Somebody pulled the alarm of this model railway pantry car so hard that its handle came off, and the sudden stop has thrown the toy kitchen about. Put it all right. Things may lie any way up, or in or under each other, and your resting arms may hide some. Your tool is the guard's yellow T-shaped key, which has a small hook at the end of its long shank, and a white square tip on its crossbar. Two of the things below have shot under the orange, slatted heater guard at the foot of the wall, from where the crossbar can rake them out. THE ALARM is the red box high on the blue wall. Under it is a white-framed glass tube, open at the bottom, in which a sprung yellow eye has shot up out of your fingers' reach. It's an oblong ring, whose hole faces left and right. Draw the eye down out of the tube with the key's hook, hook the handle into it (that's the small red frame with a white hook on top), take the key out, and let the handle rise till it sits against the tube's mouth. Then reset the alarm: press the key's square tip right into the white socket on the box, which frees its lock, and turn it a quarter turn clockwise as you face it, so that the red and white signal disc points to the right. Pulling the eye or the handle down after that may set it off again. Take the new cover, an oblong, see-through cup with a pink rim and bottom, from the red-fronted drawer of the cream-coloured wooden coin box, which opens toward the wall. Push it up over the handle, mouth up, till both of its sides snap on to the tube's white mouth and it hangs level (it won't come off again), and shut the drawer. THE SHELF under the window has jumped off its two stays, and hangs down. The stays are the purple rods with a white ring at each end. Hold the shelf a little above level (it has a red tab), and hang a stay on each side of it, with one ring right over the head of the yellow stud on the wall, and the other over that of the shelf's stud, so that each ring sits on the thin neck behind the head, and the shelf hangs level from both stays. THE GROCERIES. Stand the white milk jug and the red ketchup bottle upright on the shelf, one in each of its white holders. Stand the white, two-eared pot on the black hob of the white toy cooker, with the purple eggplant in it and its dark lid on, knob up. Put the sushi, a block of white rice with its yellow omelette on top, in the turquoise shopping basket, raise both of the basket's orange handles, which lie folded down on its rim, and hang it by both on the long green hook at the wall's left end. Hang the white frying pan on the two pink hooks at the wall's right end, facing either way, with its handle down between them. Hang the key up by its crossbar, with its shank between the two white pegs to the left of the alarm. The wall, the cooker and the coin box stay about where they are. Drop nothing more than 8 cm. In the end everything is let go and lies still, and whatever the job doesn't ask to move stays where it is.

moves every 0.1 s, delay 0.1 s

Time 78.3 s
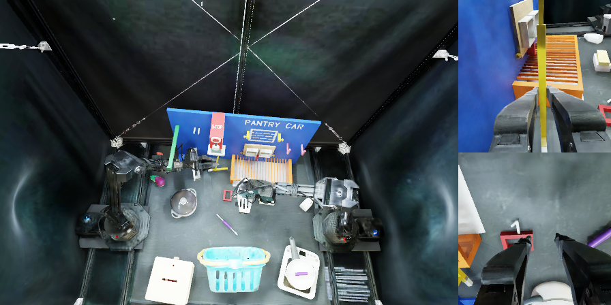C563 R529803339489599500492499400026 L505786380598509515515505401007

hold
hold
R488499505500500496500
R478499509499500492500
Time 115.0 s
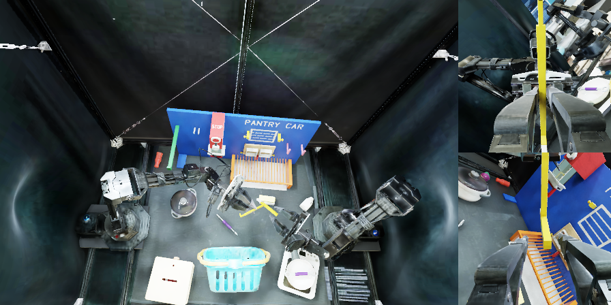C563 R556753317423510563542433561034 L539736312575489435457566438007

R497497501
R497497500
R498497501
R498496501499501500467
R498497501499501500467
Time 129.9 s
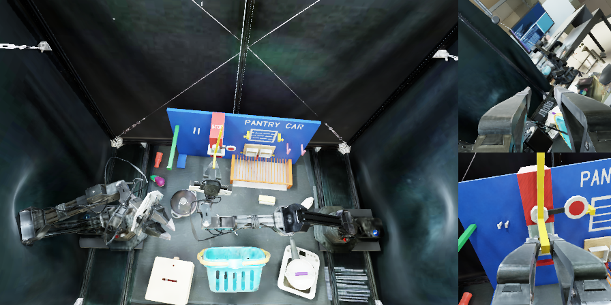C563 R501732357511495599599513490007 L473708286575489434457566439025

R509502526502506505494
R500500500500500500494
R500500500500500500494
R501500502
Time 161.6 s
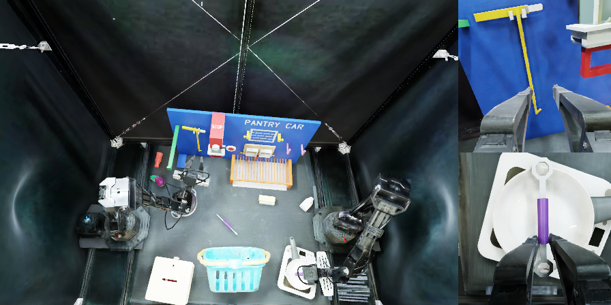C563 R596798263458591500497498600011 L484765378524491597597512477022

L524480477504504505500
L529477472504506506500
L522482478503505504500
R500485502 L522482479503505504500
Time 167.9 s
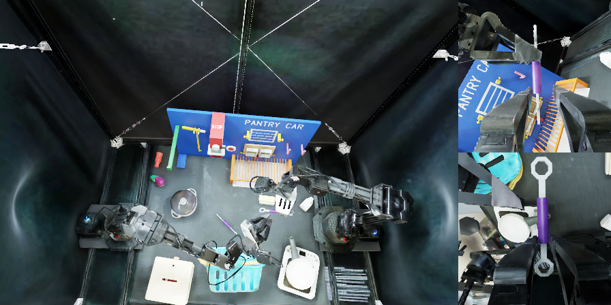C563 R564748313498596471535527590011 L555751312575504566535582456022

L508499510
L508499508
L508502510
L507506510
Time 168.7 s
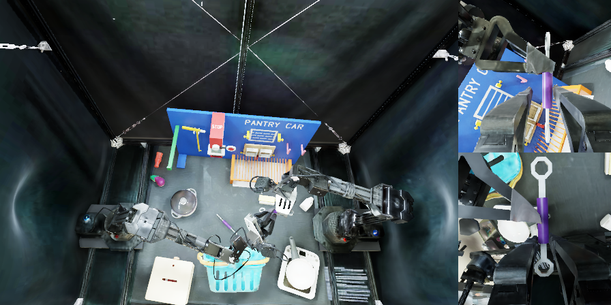C563 R564748313498596472535527590011 L559748315575503566538580454023

L504510507
L503510507
L503510507
L503510507501500502477
L502507505501500502477
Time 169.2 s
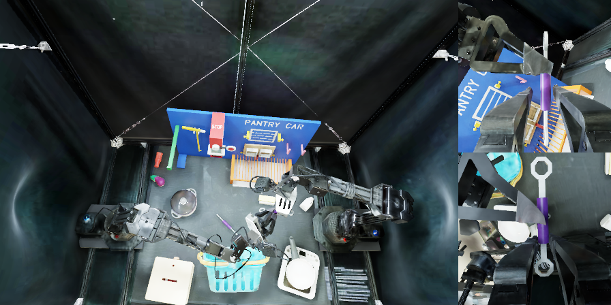C563 R564748314498596472535527589011 L560749316575503566537581454011

L500503503501500501489
L500503502500500501489
L500503502500500501489
L500503502
L500503502
L499502503
L499502502
L500502502
L499502501
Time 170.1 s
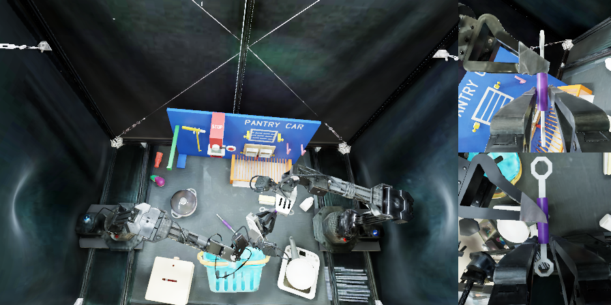C563 R564748314498596472536527589011 L560749317575503566537581454011

L499502501
L499502501
hold
R500500499499500500516
R500500499499500500516
R500500499500500500513
L500498498
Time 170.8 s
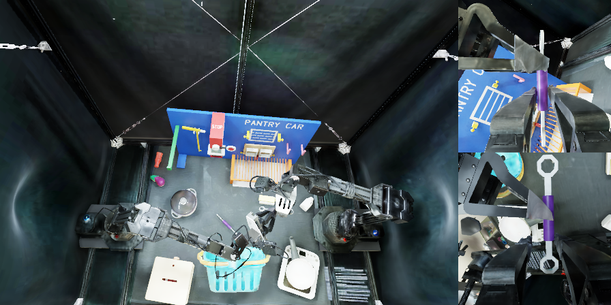C563 R564748313498596471535528589026 L560750318575504566536581454011

L500498497
L500498498
R502501501 L500498498
R501487507501501500500 L500498498
R502473513502502500500 L501498498
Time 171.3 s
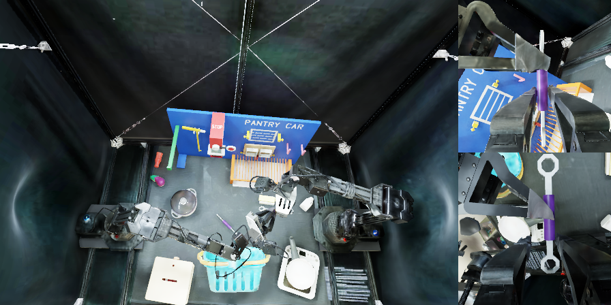C563 R564747313499596471535527590026 L560750318575504566536581454011

R500465517502503501500 L501498498
R497485525507509503500 L501498498
R495505530512514504500 L501498498
R493516532515516506500 L491494493497495494490
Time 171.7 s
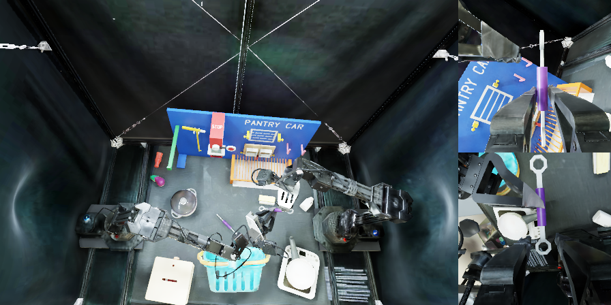C563 R563741320495598479540522589026 L560750318575504566536581454011

R495520533516516507500 L481489489494490489490
R495522533517517507500 L475486485491487485490
R495522533517517507500 L474487483490487484490
R494522533517516507500 L473489489491487484490
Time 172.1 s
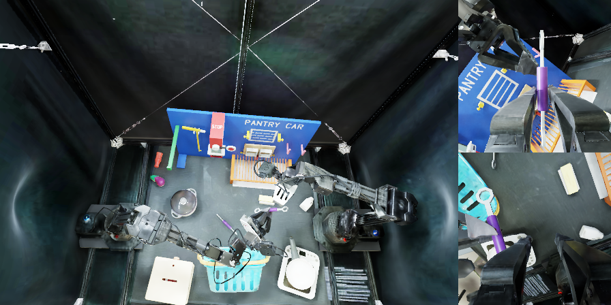C563 R561748329486599497555510583026 L553747316566500575552572455011

R494521532517515507500 L472490497491486485490
R494521532517515506500 L472492505490486485490
R495521532517515506500 L472492511490486484490
R495521531517515506500 L473493519490486484490
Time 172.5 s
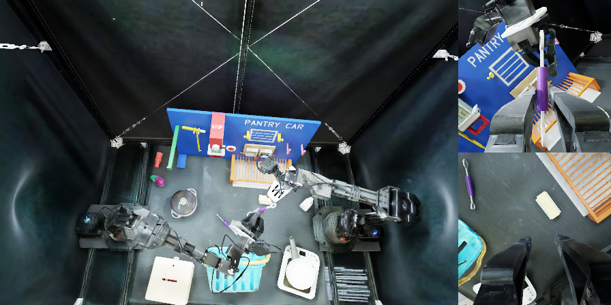C563 R559757340480596519570500572026 L544744316552498585571556458011

R496522531517514506500 L471490529491485483490
R496514521512508504500 L480490524494490489490
R497513519511507503500 L481493527494491491490
R497515521511509503500 L480496530494491490490
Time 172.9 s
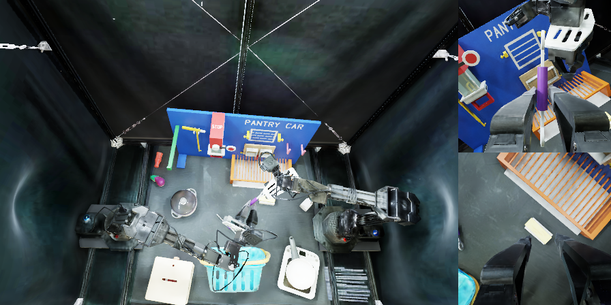C563 R557763349478589539581493559026 L536743324537499593586538466011

R497516521511509503500 L479496532494491490490
R497515521511509503500 L480498536494491491490
R496515521511509503500 L480499538494491491490
R496515522511509502500 L480499540494491491490
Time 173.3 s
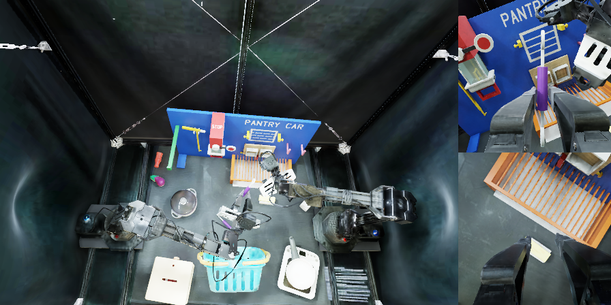C563 R556769355480583552588491547026 L530743336527503596593524474011

R498511516509505501500 L486498528496493494490
R498510515509505501500 L486499528496494494490
R498512518510507502500 L486500530495494493490
R497514520511509503500 L484500537495493492490
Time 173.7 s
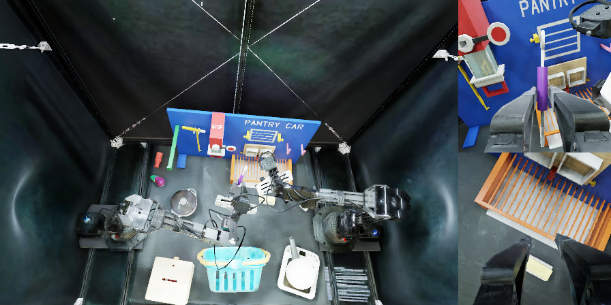C563 R555772360482577561591490539026 L526744346519506598597516480011

R498511516508506502500 L487500530496494494490
R498510516508506501500 L487501530496494495490
R498512517510507502500 L486501531496495493490
R499514520511509502500 L485502536495494492490
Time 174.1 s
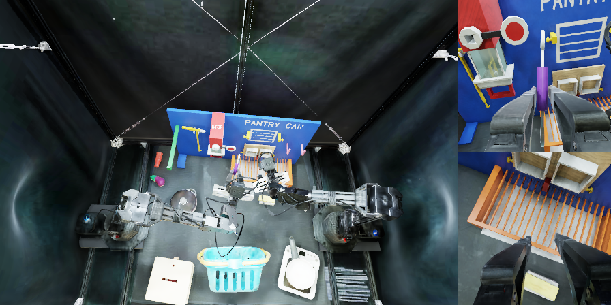C563 R554777366487569571596490528026 L521744358511510599599505488011

R499509515509506501500 L487501530497495495490
R499512519511508502500 L492500515498497498490
R498517526514511504500 L493499509
R498513520511508502500 L492498508
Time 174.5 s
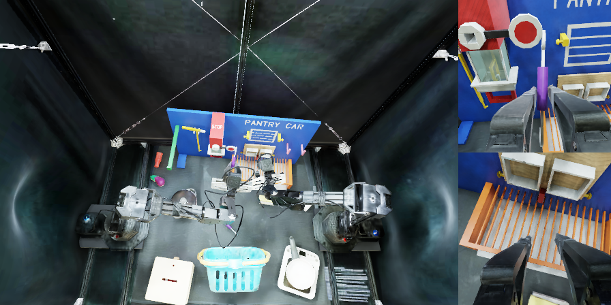C563 R553781370491562578598492517026 L520745363510512599600501490011

R498510520511507501500 L492498508
R497508521511509503500 L492498508
R497508522511509503500 L492498508
R498503517508506502500 L493498508
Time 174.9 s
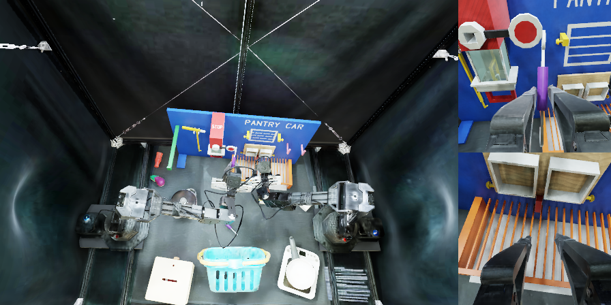C563 R552788376499551586600493505026 L520745363510513599599501490011

R499502515507505502500 L493499508
R499501515507506503500 L493499508
R499501515507506503500 L493499508
R500500515507505503500 L493498508
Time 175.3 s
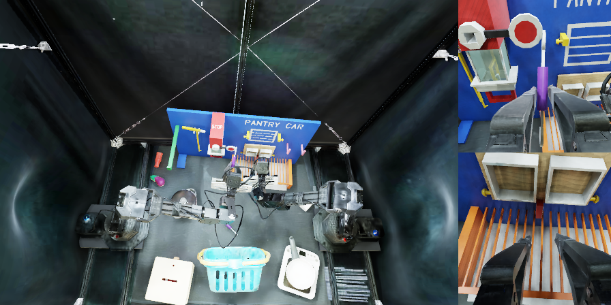C563 R551790379503545589600495499026 L520745363510513599599501490011

R500500514506504502500 L493498508
R500499514506504502500 L493498508
R500499513506505502500 L493498508
R500499512505504502500 L493498508
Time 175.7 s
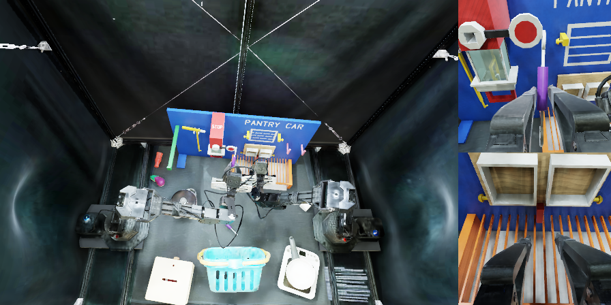C563 R551792382506542591600496496026 L520745363510513599599501490011

R501497509503503502500 L493499508
R501495508502502502500 L493499508
R501494507502501502500 L493499508
R501495506 L493499508
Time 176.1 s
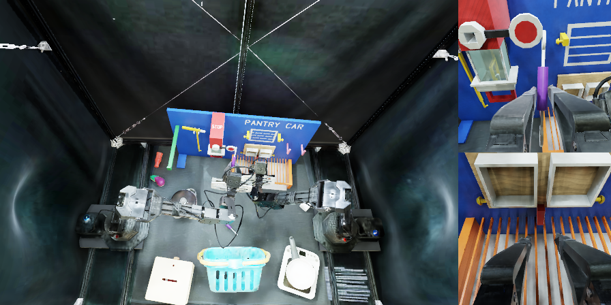C563 R551793383507540591600497494026 L520745363510513599599501490011

R502495507 L493499508
R502495506 L493498508
R502495505 L493498508
R501496503 L493498508
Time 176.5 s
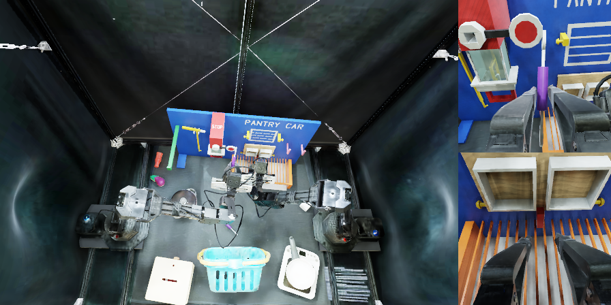C563 R551792384507539592600498493026 L520745363510513599599501490011

R499497501 L493498508
R499498500 L493498508
R499498500 L493498508
L493498508
L493498508
R500502508 L493498508
R500504515 L493498508
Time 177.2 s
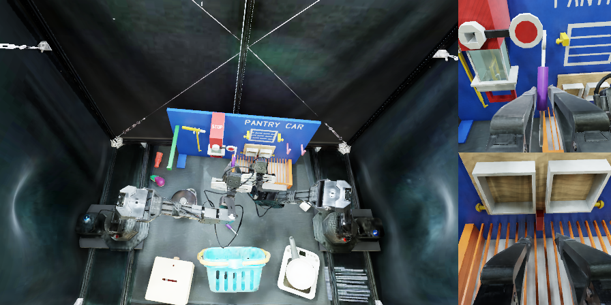C563 R551792384507538592600498493026 L520745363510513599599501490011

R500506518500500501500 L493498508
R501508513 L493498508
R500508510 L493498508
R500509508 L493498508
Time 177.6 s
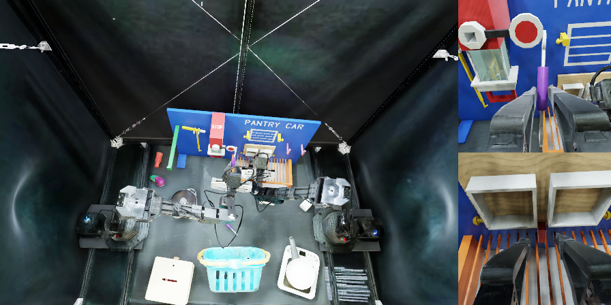C563 R551792390507538592600500493026 L520745363510513599599501490011

R500508509 L493498508
R500508508 L493498508
R500507506 L493498508
R501507506 L493498508
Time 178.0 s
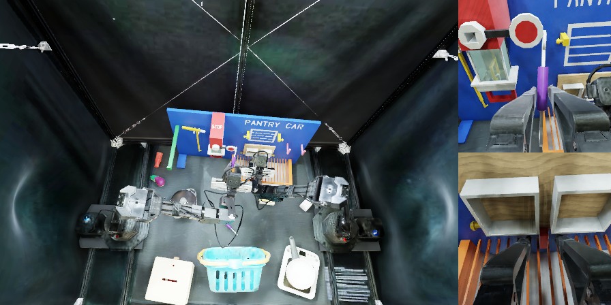C563 R551794393507538592600500493026 L520745363510513599599501490011

R501507507 L493498508
R500507505 L493498508
R500505502 L493498508
R500505501 L493498508
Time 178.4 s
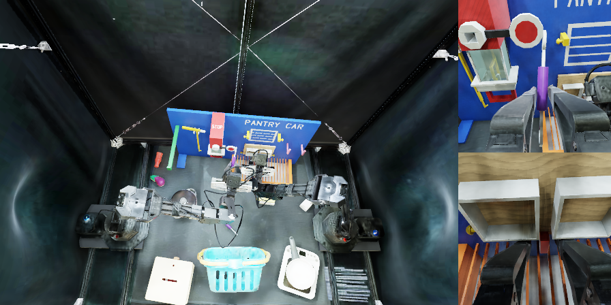C563 R551794394507538592600500493026 L520745363510513599599501490011

R500504500 L493498508
R500505500 L493498508
R501504500 L493498508
R500504500 L493498508
R500502500 L493498508
L493498508
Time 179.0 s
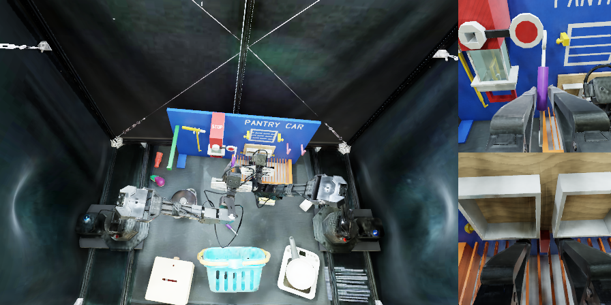C563 R551795394507538592600499493026 L519745363510513599600501490011

L493498508
L493498508
L493498508
L493498508
R501500500500500500474 L493498508
R501500500500500500474 L493498508
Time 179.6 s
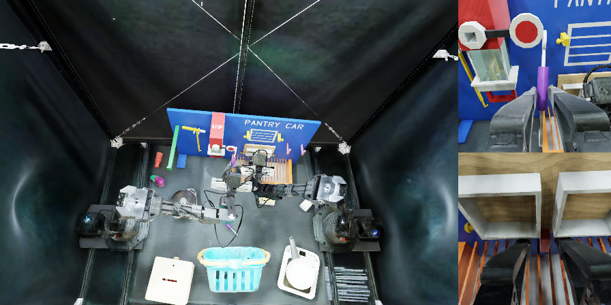C563 R551795394507539592600499493014 L519745363510513599600501490011

R501500500500500500487 L493498508
R499500500500500500492 L493498508
R499500500500500500492 L493498508
R499500500500500500492 L493498508
L493498508
L493498508
L493498508
L493498508
R498498490506500500492 L493498508
R497497480511500499492 L493498508
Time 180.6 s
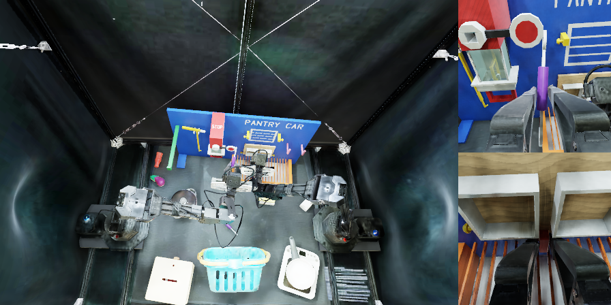C563 R551795394507538592600499492010 L519745363510513599600501490011

R497494473513499499492 L502505518
R498492471514499498492 L511512528
R497491473513499498492 L517517534
R497487471515499498492 L519520532
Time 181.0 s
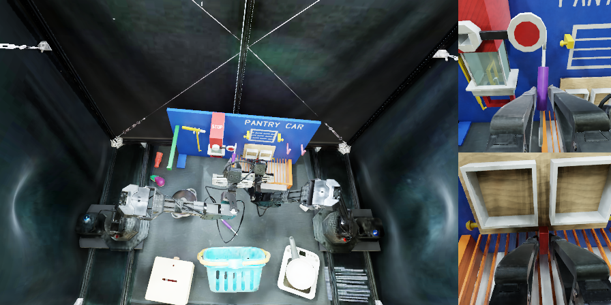C563 R551794388509524597600500491010 L520747370506514599600500494011

R497482468517499498492 L520520525501503501490
R498478467519499498492 L519520523501503501490
R498474468519498498492 L517519524501503501490
R498472471519498498492 L513513514501503501490
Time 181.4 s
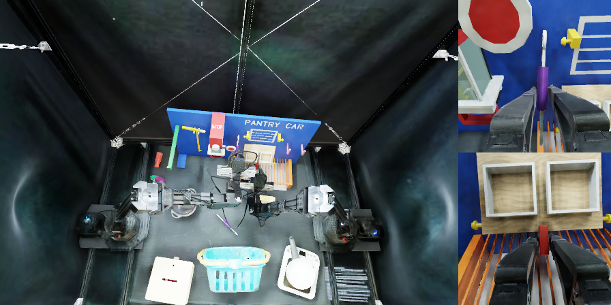C563 R550787378509502600600500491010 L524755383505514599600500495011

R499470474519499498492 L511506503501503501490
R499467478519499498492 L510501495501503500490
R500466480518499498492 L511501491501504501490
R501467485517499498492 L510501491501503501490
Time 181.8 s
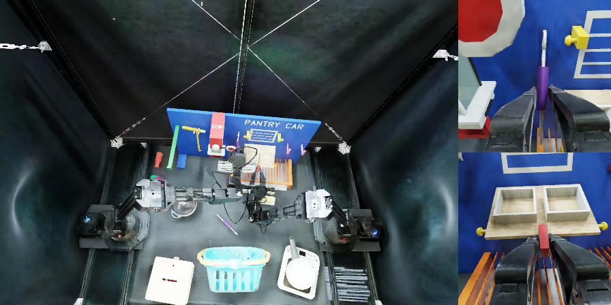C563 R550776372508481598600500492010 L524756387504514599600500496011

R501470489515499498492 L510501491501503501490
R501475492512499498492 L508501492501503501490
R501483493508500499492 L506501494
R501484495507500499492 L503501497
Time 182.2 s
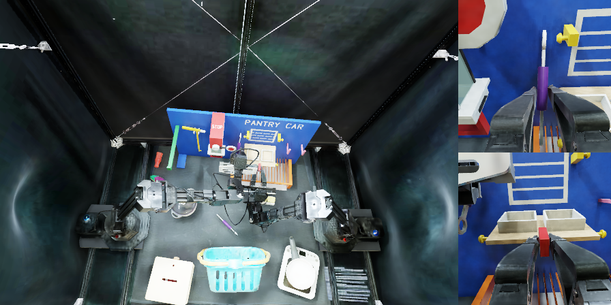C563 R549769370508467594600500492010 L526756385507513599600500493011

R501485496507499499492
R501485496507499499492
R501485497506500500492
R501486498505500499492
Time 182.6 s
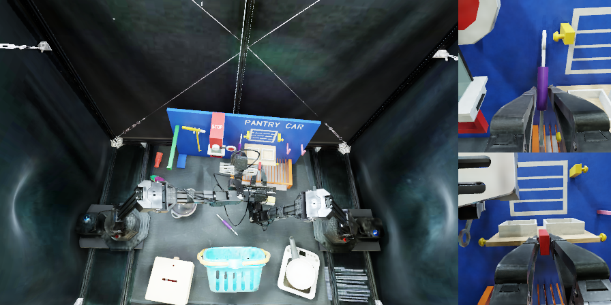C563 R549766370507462592600500492010 L526756384507513599600500493011

R501486498506499500492
R501485498506499500492
R501486498505499500492
R501489498504499500492
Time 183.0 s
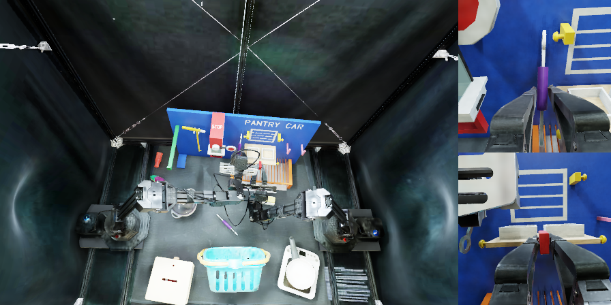C563 R549764370507459591600500492010 L526756384507513599600500493011

R501490498503500500492
R501491498
R501491498
R501492498
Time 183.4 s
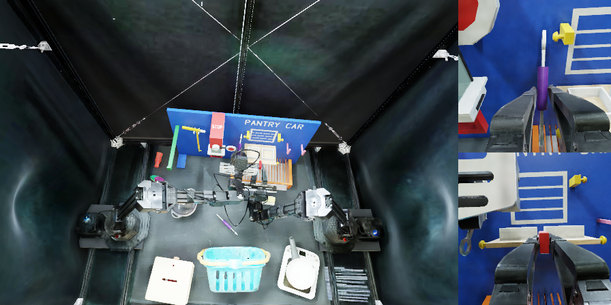C563 R549763370507457590600500492010 L526756384507513599600501493011

R501492498
R501494498
R501496498
R501498498
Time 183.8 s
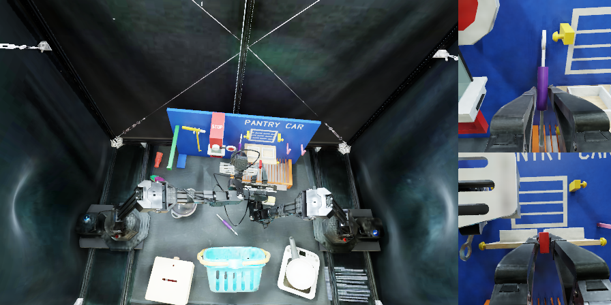C563 R549762370507456590600500492010 L526756384507513599600501493011

R501499498
R501499498
R501500498
R501500498
R501502498 L503499500502498498490
R501504498 L505498499503496496490
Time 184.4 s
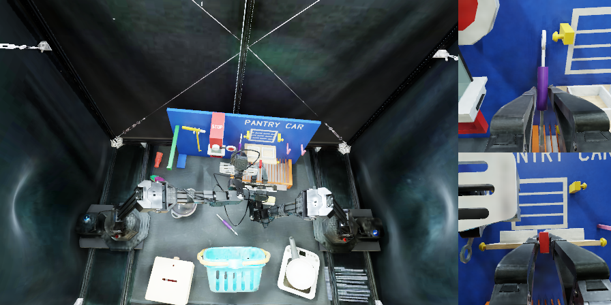C563 R549761371507456589600500493010 L527756384507513599600500493011

R500504498 L505499499503495497490
R500506498 L505499499502497497490
R500508498 L505499499502497498490
R500507498 L504499500
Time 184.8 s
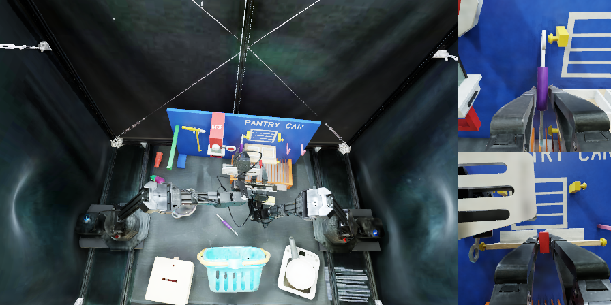C563 R549761371507456589600500493010 L529756384503509600600498497011

R500507498 L504500500
R500507498 L502499500
R500507498
R500507498
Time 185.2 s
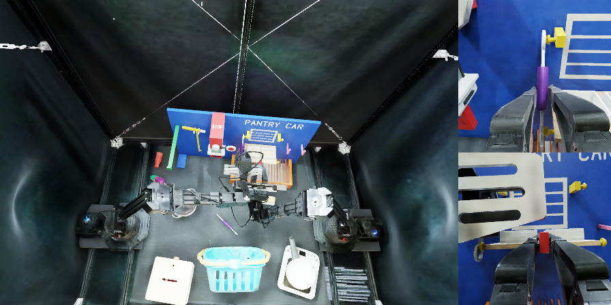C563 R549761371507456589600500493010 L529756384501508600600497499011

R500507498
R500507498
R500507498
R500507498
R500507498
R500509498 L501499499498503498490
R499511498 L501499499496506497490
R499513498 L501499499497505497490
R499514498 L502498498498503498490
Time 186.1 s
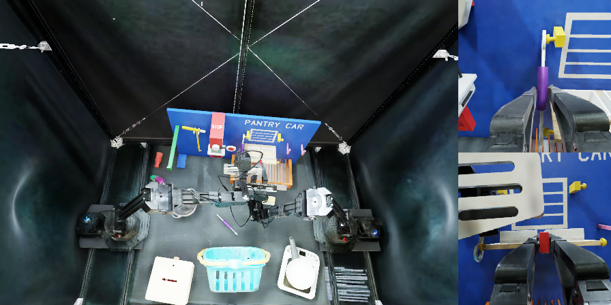C563 R549761370507455589600500493010 L530756385505511599600496496011

R499514498 L502499498
R498513498 L501499498
R498512498 L502499498
R498513498 L502498498
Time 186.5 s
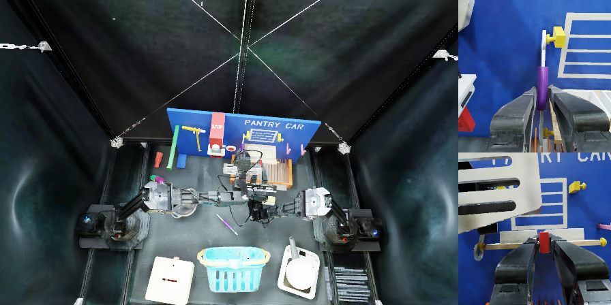C563 R549762370507454588600501492010 L530756385505511599600496496011

R499512498 L502499498
R499512498 L502499498
R498513498 L502499498
R498513498 L502499498
R498515499 L500498497500501499490
R498518499 L498497496501500499490
R498517499 L500497496
R498516500 L502497496
R498515500497500499492 L501498497
R498514500497500499492 L500499498
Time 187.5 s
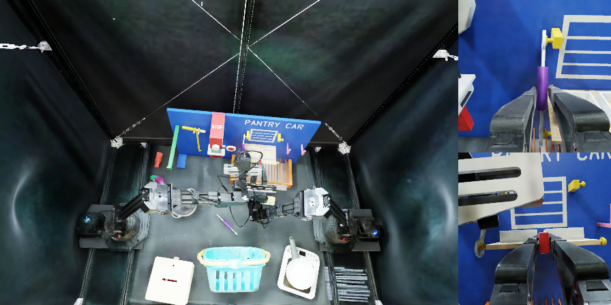C563 R549762370507453588600501492010 L530755384505510599600494495011

R498514500497500499492
R498514500497500499492
R498512500
R498509500 L499498499
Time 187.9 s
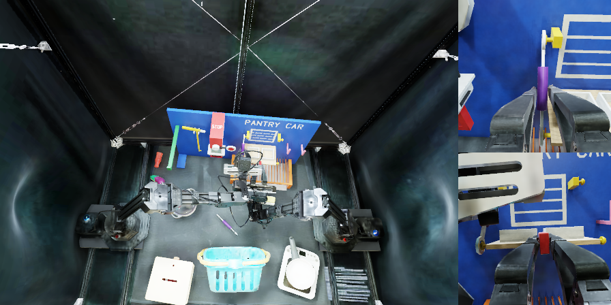C563 R549764370508454588600501492010 L530755384505511599600495495011

R498509501 L499498499
R498508501 L500498499
R498508500 L500498499
R498508500 L501499499
R498508500 L501499499501501501490
R498508500 L504499499
R498508500 L505499499
R498508500 L507500499
R498507501 L509499499
R498506501 L508499499
